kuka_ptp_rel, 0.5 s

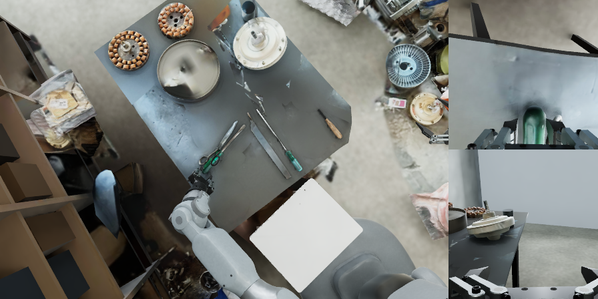R joints -73 47 50 119 46 -34 -10, 540 -333 202, 93 24 -27, 25 -97 1, 101. L joints 147 64 -58 -26 99 11 -56, 739 345 19, 35 -34 -87, 92 29 26, 32. Camera 684 300 1266, 7 -4 -100, -51 -86 0

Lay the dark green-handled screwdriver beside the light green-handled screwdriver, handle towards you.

L: PTP_REL {A1 -0.12, A2 -0.03, A3 0.12, A4 -0.28, A5 0.20, A6 0.39, A7 0.23}
L: GRIP(0.0)
